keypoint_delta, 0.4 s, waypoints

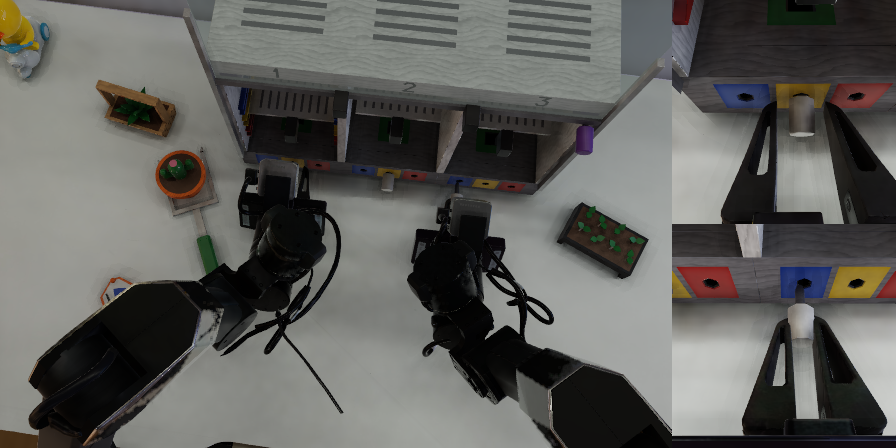R 156 826 239, 10 46 88, 99 0 -12, 14. L -59 828 286, 10 45 89, 99 0 -12, 30. Camera 855, 0 97 26, 100 0 0

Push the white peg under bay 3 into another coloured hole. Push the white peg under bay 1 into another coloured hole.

R505501519514501498485502501 L501500501503500498494500499
